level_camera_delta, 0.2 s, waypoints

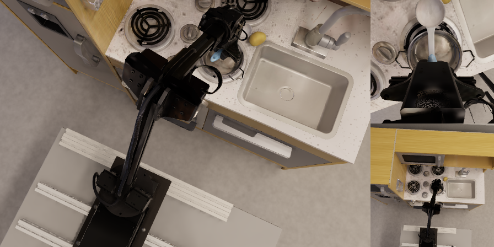R 86 749 300, 1 100 1, 65 0 -76, 17. Camera 832, 0 99 17, 100 0 0

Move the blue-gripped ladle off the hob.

R543502485500511500483
